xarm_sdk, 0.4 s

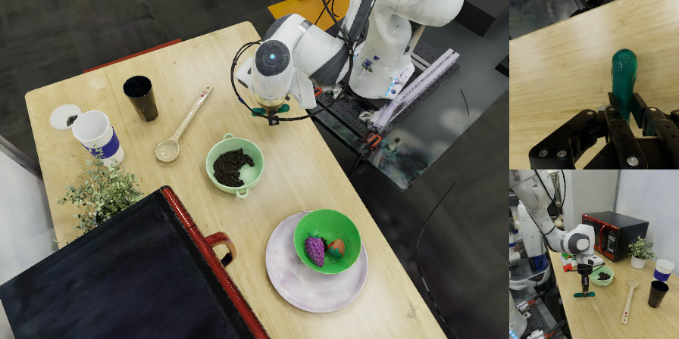R 335 -106 51, -24 -22 -95, 53 79 -32, 21. Camera 795 338 940, -30 -34 -89, -74 68 -1
arm.set_servo_cartesian([334.5, -106.2, 51.4, -161.6, -4.2, 144.9])
arm.set_gripper_position(204)

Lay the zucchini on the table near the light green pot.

arm.set_servo_cartesian([330.6, -103.0, 28.5, -162.4, -3.6, 145.8])
arm.set_gripper_position(0)
